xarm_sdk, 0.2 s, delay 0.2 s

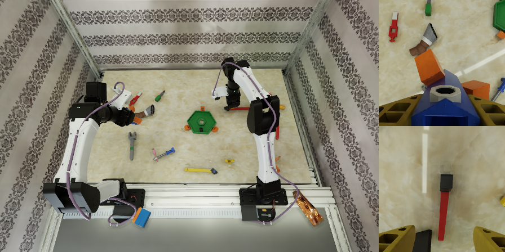R 458 -208 98, 7 -10 -99, 100 7 7, 53. L 284 264 246, 49 -27 -83, -48 -88 0, 38. Camera -173 -11 966, 49 2 -87, 0 -100 -2
right.set_servo_cartesian([458.2, -207.6, 98.2, 176.2, 5.8, 93.4])
right.set_gripper_position(483)
left.set_servo_cartesian([283.8, 264.0, 246.3, 179.8, -33.9, -28.3])
left.set_gripper_position(348)

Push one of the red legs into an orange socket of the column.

right.set_servo_cartesian([465.7, -217.9, 63.0, 179.3, 16.6, 91.2])
right.set_gripper_position(487)
left.set_servo_cartesian([284.2, 264.0, 246.4, 179.9, -33.9, -28.2])
left.set_gripper_position(0)
